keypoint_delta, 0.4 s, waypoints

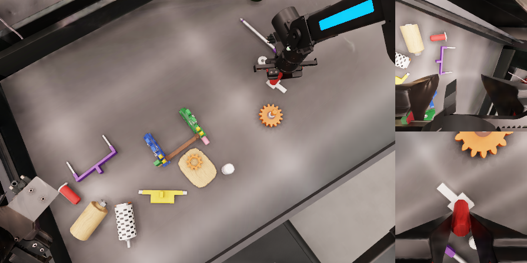R 236 723 310, 0 100 -1, -100 0 -8, 23. L -321 455 -50, -32 88 34, -65 -47 60, 71. Camera 767, -1 98 19, 100 1 0

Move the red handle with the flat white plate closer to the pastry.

R497479497477501498523501501 L500500500497498503503502497
